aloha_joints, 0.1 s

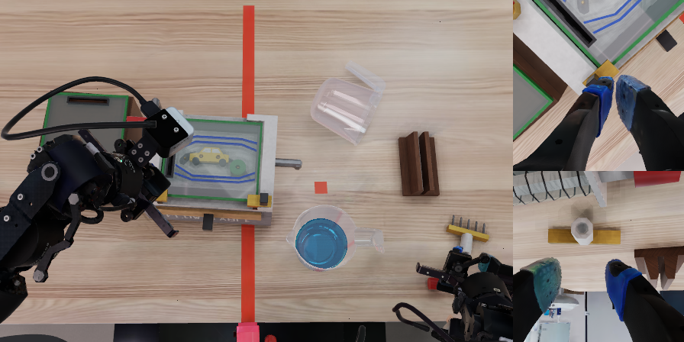R joints 1 72 -75 92 -78 23 -29, 175 -325 46, 60 -17 -78, 28 96 0, 28. L joints -21 -42 31 118 -49 -6 86, 249 110 183, 23 -26 -94, -75 -66 0, 4. Camera 44 -13 896, 29 0 -96, -1 -100 0
[-0.363, -0.729, 0.546, 2.060, -0.857, -0.099, 1.501, 0.04, 0.020, 1.262, -1.304, 1.600, -1.359, 0.404, -0.502, 0.30]

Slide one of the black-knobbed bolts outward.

[-0.404, -0.726, 0.621, 2.035, -0.854, -0.070, 1.469, 0.04, 0.020, 1.262, -1.304, 1.600, -1.359, 0.404, -0.502, 0.31]
